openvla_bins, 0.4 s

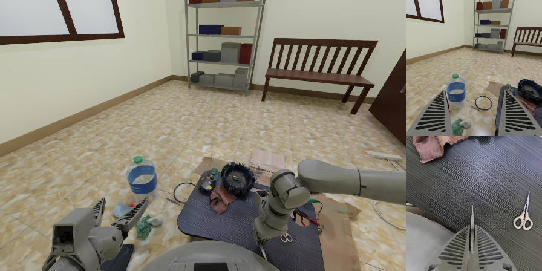R 219 410 632, -2 81 58, 98 -9 17, 8. L -233 196 488, 0 -23 97, 100 -3 -1, 119. Base. Camera 727, 1 -84 -55

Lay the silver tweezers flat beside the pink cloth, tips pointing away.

94 99 161 133 178 160 6 128 128 128 128 128 128 253 128 128 128
